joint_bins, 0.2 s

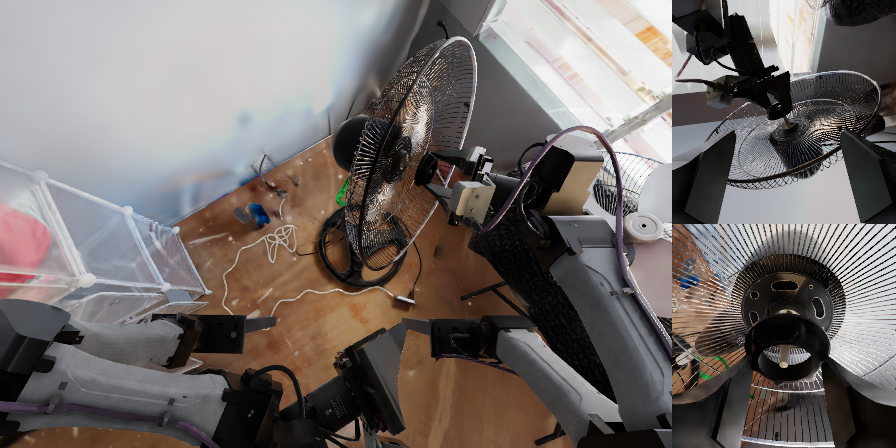R joints 1 64 42 -13 -61 -78, 300 -173 213, 38 88 -28, 72 -9 69, 56. L joints -109 80 44 20 -47 76, 18 -82 241, 47 -86 -18, -12 14 -98, 87. Camera 57 -9 726, 27 2 -96, 2 -100 -2

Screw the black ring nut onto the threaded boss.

135 131 129 126 135 98 44 128 128 128 128 128 128 255
